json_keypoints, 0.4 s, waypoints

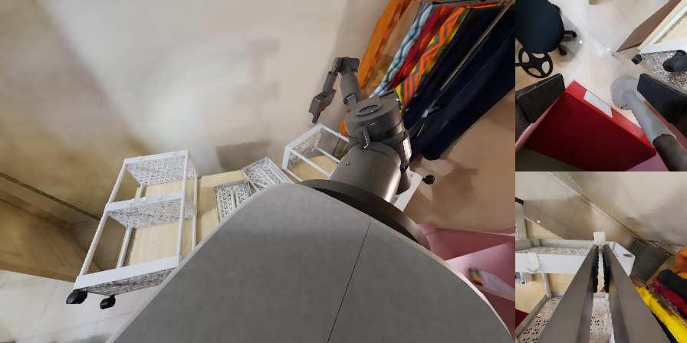R 307 -983 235, 8 -2 -100, -14 -99 1, 4. L 489 419 280, 5 -1 -100, 1 -100 1, 94. Base. Head -53 52. Camera 36 -49 843, 39 -51 -77, -80 -60 0
{"right": {"points": [296.8, -980.4, 354.8, 308.7, -970.6, 235.1, 305.2, -994.8, 235.3]}, "left": {"points": [483.0, 420.8, 399.4, 489.1, 362.6, 280.2, 488.1, 476.3, 278.9]}, "base": [0.0, 0.0, 0.000], "head": [-0.931, 0.900]}

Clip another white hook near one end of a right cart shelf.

{"right": {"points": [283.5, -977.5, 346.4, 296.9, -970.8, 226.9, 292.8, -990.3, 227.0]}, "left": {"points": [483.1, 420.3, 399.3, 489.1, 362.0, 280.1, 488.2, 475.7, 278.7]}, "base": [0.0, 0.0, 0.002]}
